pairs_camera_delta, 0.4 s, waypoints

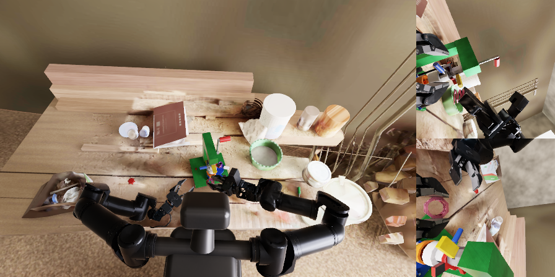R 19 221 1136, -85 -14 51, 47 -65 60, 36. L -100 235 1132, 70 -68 22, 70 71 -3, 47. Camera 1276, 2 -56 -83

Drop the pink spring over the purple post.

R: position x=+58 y=+2 z=+64 rotation rx=-0.7 ry=+6.4 rz=-16.7 grip=-14 | L: position x=-29 y=-3 z=+16 rotation rx=-17.1 ry=-6.2 rz=-7.3 grip=+1
